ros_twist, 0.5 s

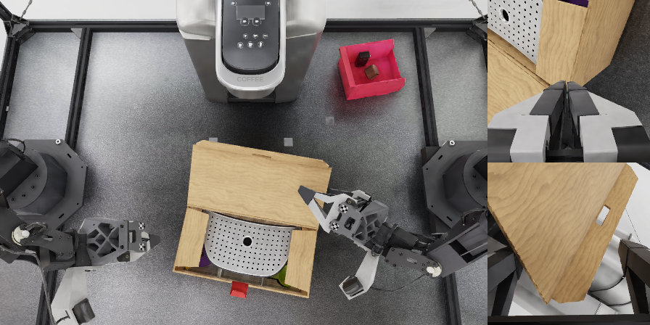R -36 -104 169, 55 78 -29, -23 47 85, 71. L -121 170 161, 6 -64 -77, -7 76 -64, 0. Camera -165 1 815, 27 2 -96, 1 -100 -2

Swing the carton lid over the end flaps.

right_twist: {linear: {x: -0.087, y: 0.015, z: 0.039}, angular: {x: -0.12, y: -0.69, z: 0.00}}
right_gripper: {position: 0.071}
left_twist: {linear: {x: 0.000, y: 0.000, z: 0.000}, angular: {x: 0.00, y: 0.00, z: 0.00}}
left_gripper: {position: 0.000}
